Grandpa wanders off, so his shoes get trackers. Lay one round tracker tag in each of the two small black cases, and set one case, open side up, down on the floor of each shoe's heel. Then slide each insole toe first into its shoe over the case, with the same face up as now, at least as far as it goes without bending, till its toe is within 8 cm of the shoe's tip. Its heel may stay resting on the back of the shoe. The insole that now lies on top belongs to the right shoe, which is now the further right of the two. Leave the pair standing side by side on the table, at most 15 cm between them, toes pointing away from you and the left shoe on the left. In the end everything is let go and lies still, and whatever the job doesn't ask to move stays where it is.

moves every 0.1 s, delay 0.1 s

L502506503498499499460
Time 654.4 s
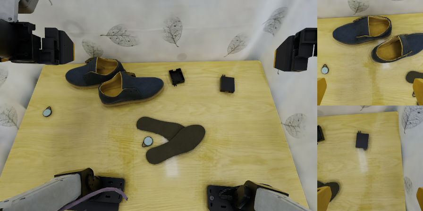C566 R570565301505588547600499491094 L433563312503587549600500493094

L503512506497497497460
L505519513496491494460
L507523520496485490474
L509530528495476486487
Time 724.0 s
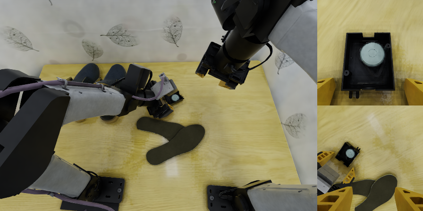C566 R531592310495598518588513454046 L500636317564572528540499409075

hold
hold
hold
L501496502501500500470
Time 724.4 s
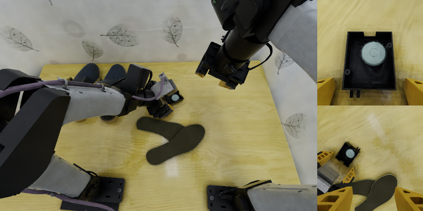C566 R531592310495598518588513454046 L500637318564572528541499409075

L503493504502500499470
L504489507503500499486
L505486509504501498493
L505478509504501498493
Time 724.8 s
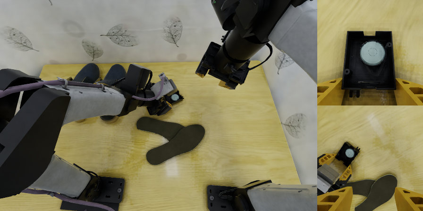C566 R531592310495598518588513454046 L500637318563572528541499409052

L505470509505500498493
L494453506502496499490
L483437505499491500490
L469432500496483502504
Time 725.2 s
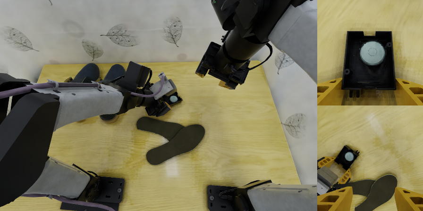C566 R531592310495598518588513454046 L497632313559578522544492410052

L457436498493476504500
L448447491490471507490
L445452490490468508490
L443453491492466509504
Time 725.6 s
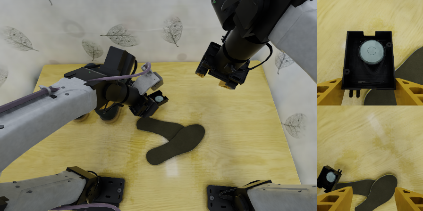C566 R531592310495598518588513454046 L483619307545587519563484424052

L442454492494465510500
L440458497496464512490
L437463501497464513490
L435474512498465514504
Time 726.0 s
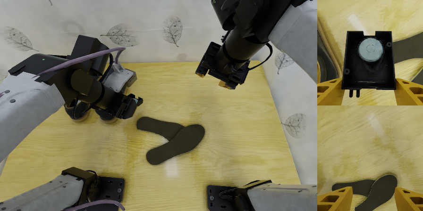C566 R531592310495598518588513454046 L464609300525595516587485454052

L435483520498467515500
L451493517498476512490
L467501509497485510490
L482498504499492506504
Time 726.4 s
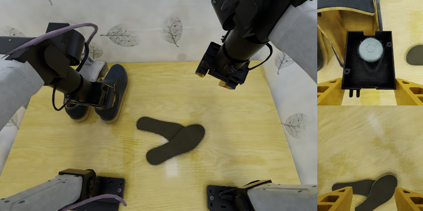C566 R531592310495598518588513454046 L446608303505599514599497485052

L490494504502496503500
L493492505503497502490
L494492505503498502490
L495492505503498501504
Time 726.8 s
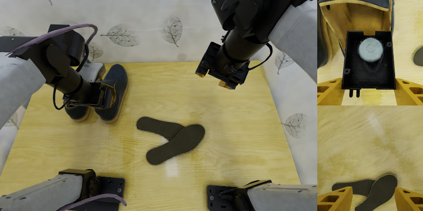C566 R531592310495598518588513454046 L445608303503599513599498487052

L495492504503498501500
L496492504503498501490
L497493503
L499495502502499500504
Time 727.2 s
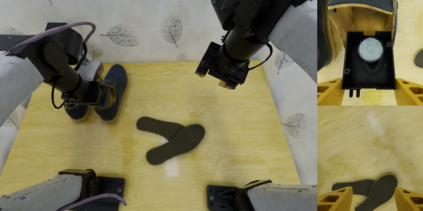C566 R531592310495598518588513454046 L444607304502599514599499488052

L499497501
L500498500501500500490
hold
L500498500501500500504
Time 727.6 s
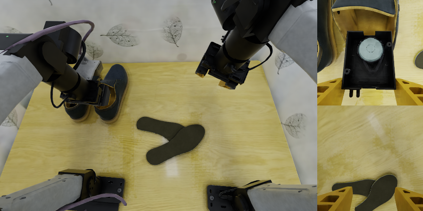C566 R531592310495598518588513454046 L443607305502599515599500489052

hold
L501499500500500500490
hold
L500500500500501500504
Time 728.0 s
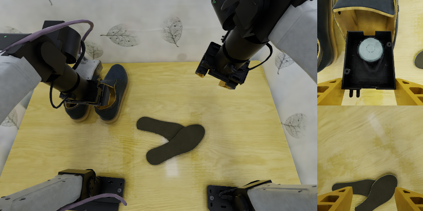C566 R531592310495598518588513454046 L443606305502599515599500489052

hold
L501501499500501500490
L500505501497500500490
L500510503494500500504
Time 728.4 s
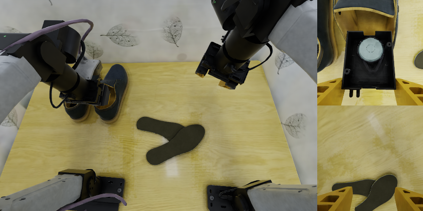C566 R531592310495598518588513454046 L443606305502599515599500489052

L502521507489501501500
L503532510486501501490
L503537508488501501490
L503535507493501501504
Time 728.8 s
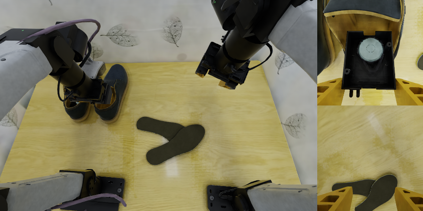C566 R531592310495598518588513454046 L443613307501600504599499489052

L503527506498501500500
L503526502499501500490
L502521503499500500490
L501515506500499500504
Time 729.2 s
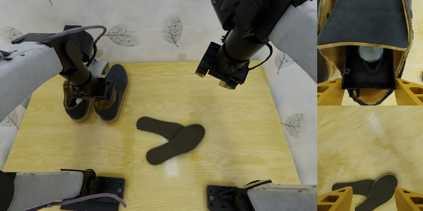C566 R531592310495598518588513454046 L444617312501600510599500489052

L501513502
L501513498497500500490
L501513495496500500490
L501513495496500500504
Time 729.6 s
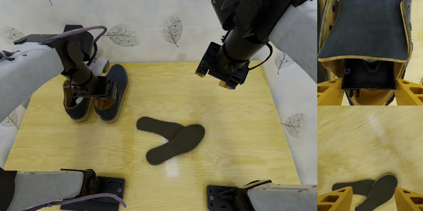C566 R531592310495598518588513454046 L444617314501599512599500489052

L501513495495500500500
L501513495495501500490
L501511495496500500490
L501507496498500500504
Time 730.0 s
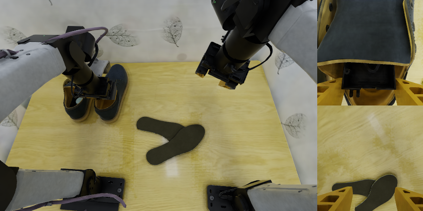C566 R531592310495598518588514454046 L444619314501599510599500489052

L501505496
L500505496498500500490
L500502498499500500514
L500500500500500500508
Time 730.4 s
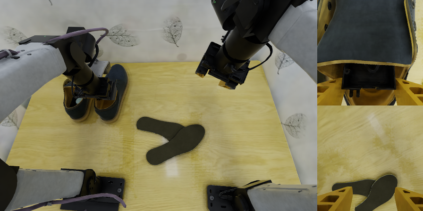C566 R531592310495598518588514454046 L444619314501599510599500490055

L500497502502500500500
L499494504
L499480499504500500500
L499465494505500500500
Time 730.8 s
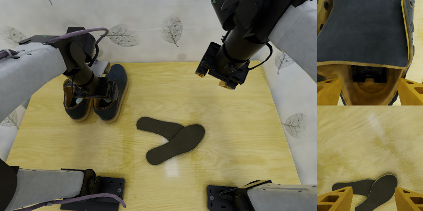C566 R531592310495598518588514454046 L444619314501599510599500490060

L499459488505501500500
L500458488505501500500
L500469495505501500500
L500480501504501500500
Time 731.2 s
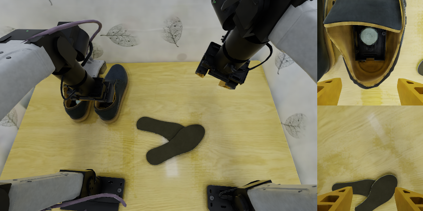C566 R531592310495598518588514454046 L443610307501600508599500490060

L500486505505501500500
L500487505504501500500
L500487504504501500500
L500487504504501500500
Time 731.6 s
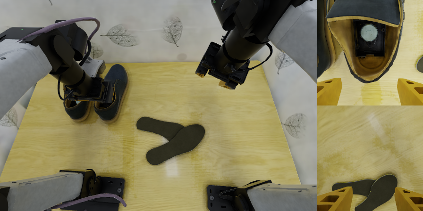C566 R531592310495598518588514454046 L443609308501600509599500490060

L500489504504501500500
L500492502
L500496501
hold
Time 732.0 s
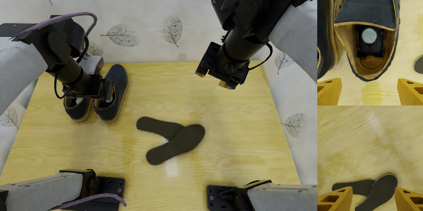C566 R531592310495598518588514454046 L443607309502599512599500490060

hold
hold
L505506492499503499517
L510511485497506499517
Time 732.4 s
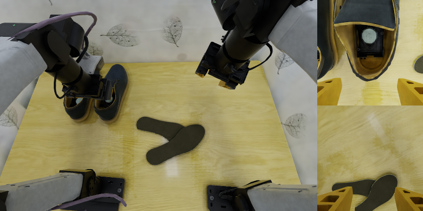C566 R531592310495598518588514454046 L443607309502599512599500489068

L522518471498515497508
L533524461498523495500
L543528451500530492500
L549529447502535490500
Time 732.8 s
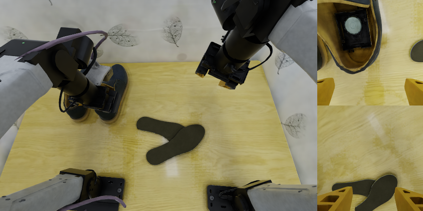C566 R531592310495598518588514454046 L450610300505599513596499473076

L552531442503537490500
L553531442504537490500
L551532442505536491500
L549533441505535492500
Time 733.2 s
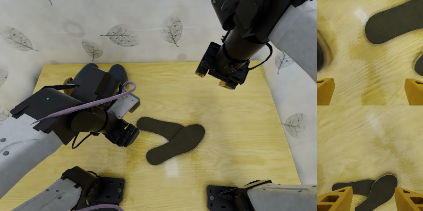C566 R531592310495598518588514454046 L469618281523596519572496431076

L542532445504530495500
L535532450504525497500
L523522468503514498500
L513512483503505498500
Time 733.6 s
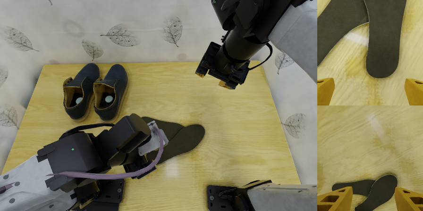C566 R531592310495598518588514454046 L484624266537591516542498409076

L505507495
L499509497500497501500
L495512497498497503500
L495512497498497503500
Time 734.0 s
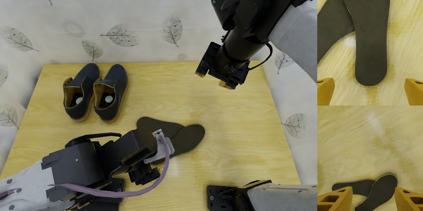C566 R531592310495598518588514454046 L487623264541589518539501408076

L495512496498498502500
L495512496497498502500
L495510497498498502500
L498506498
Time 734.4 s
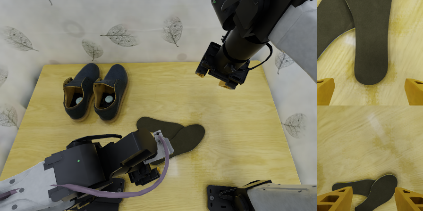C566 R531592310495598518588514454046 L486625264540590518540500408076

L499504499
L499502499
hold
hold
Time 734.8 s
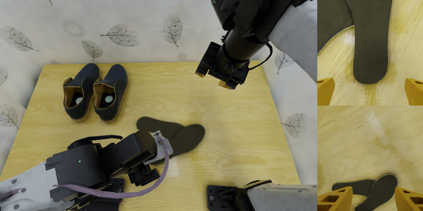C566 R531592310495598518588514454046 L486626263539590518541500409076

hold
L503514501499499502500
L507526502499497502500
L505534501498498503500
L500535500498498503500
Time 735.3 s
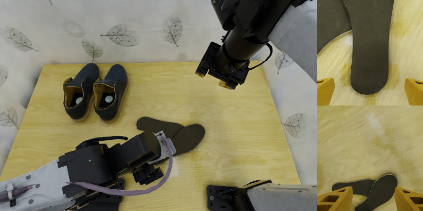C566 R531592310495598518588514454046 L488631264539590518542500409076

L498526501
L498519500
L499508500
L498504500500499500500
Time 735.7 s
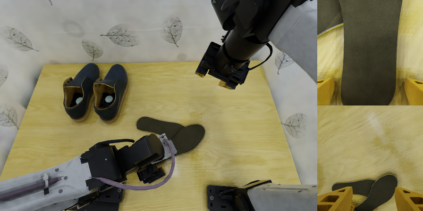C566 R531592310495598518588514454046 L490638264539590518543499410076

L497503499
L496505499
L495505498
L495505498
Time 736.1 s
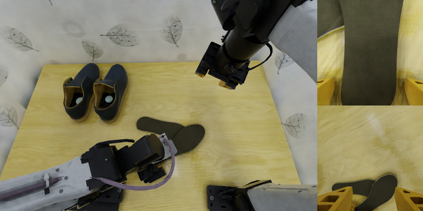C566 R531592310494598518588514454046 L490638265540590519543499410076

L495505498
L495505498
L495505498
L495505498
L496503499499500502466
L497502500500500501466
L498501500500500501484
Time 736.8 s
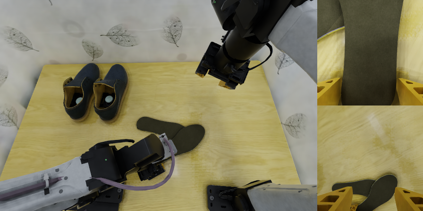C566 R531592310494598518588514454046 L490638265540590519543499410055

L499500501500500501488
L500499501500500500488
L502497502500500500488
L502482502
L501467502
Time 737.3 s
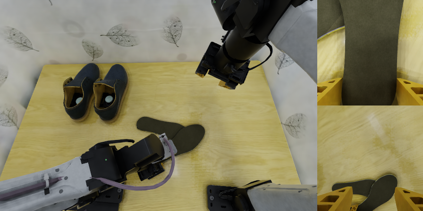C566 R531592310494598518588514454046 L489638264538591518544500410055

L495447506499494498490
L492430512499489495490
L480422515496481495490
L471421514494476496490
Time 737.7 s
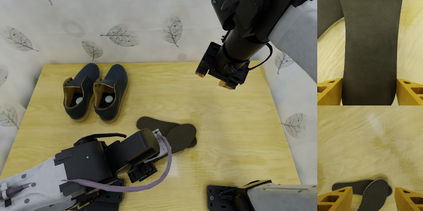C566 R531592310494598518588514454046 L482625264530594516550499413055

L463427512492472497490
L459432511491470499490
L454444511491468500490
L451453512493468500490
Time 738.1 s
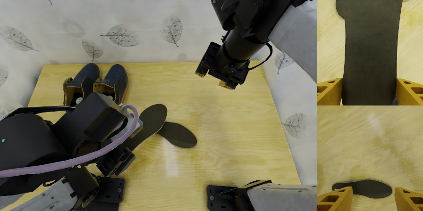C566 R531592310494598518588514454046 L465604267518597514577495437055

L449471511495469502490
L447482510496472504490
L456492505497479504490
L464496502498486504490
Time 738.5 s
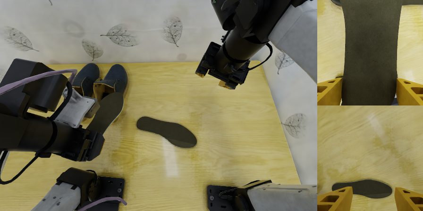C566 R531592310494598518588514454046 L444596270506599509598496480055

L480496501500495503490
L490495501
L497495501501503501490
L498495501
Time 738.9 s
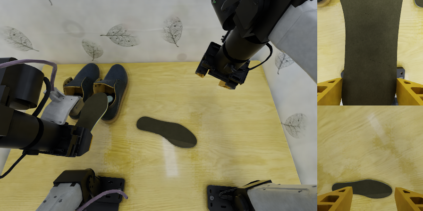C566 R531592310494598518588514454046 L439597271503600509599498486055

L498495501
L498495500
L499495501
L500495502
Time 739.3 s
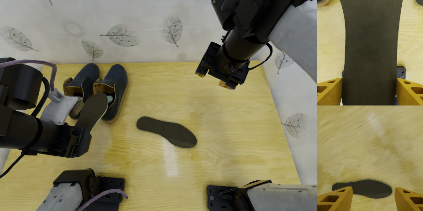C566 R531592310494598518588514454046 L439596270503600508599498485055

L500496502
hold
hold
hold
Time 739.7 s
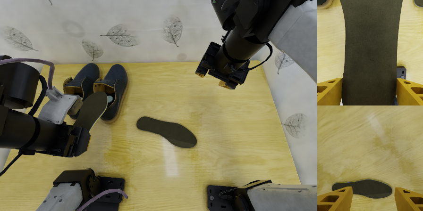C566 R531592310494598518588514454046 L439595271503599510599498484055

hold
L502503508497501500490
L504505515494502500490
L504509523492502501490
L505512528493501501490
L505513529496500501490
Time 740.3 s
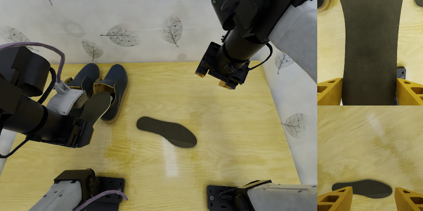C566 R531592310494598518588514454046 L440598277503600500598497482055

L504513529
L505513527
L505515526
L506520523
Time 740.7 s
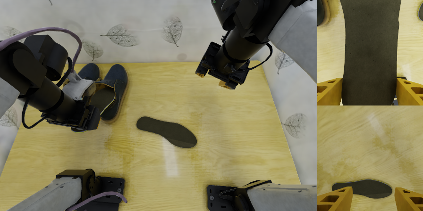C566 R531592310494598518588514454046 L440603286502600498598497482055

L507524520
L508525518
L509526515500499499490
L509525515501499498490
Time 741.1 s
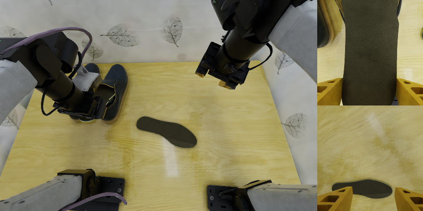C566 R531592310494598518588514454046 L441609296501600502598499482055

L508523513502499498490
L507518515503498498490
L506513517505498498490
L506509512504498498490
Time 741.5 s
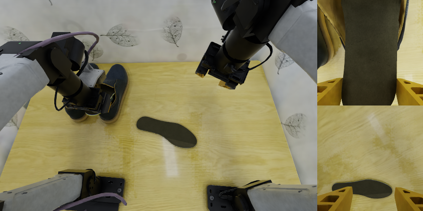C566 R531592310494598518588514454046 L442613303502600508598499482055

L505508505
L505507499
L505507499
L505507499
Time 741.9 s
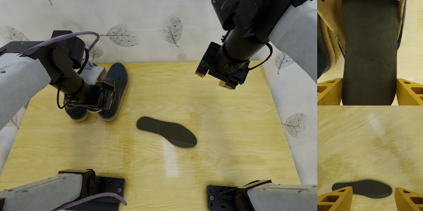C566 R531592310494598518588514454046 L442613305502599510598500482055

L505507499
L504506499
L503504498
L503502498
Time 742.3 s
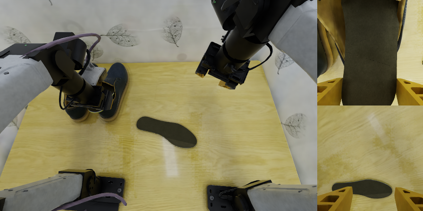C566 R531592310494598518588514454046 L443615305503599510599499484055

L502501499
L501501499
hold
hold
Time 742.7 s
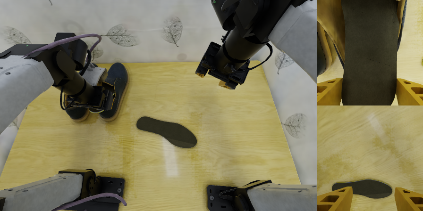C566 R531592310494598518588514454046 L443615305503599510599499484055

hold
L501498501500501500523
L501495502501501500523
L500493504503500500514
L499490506504500500500
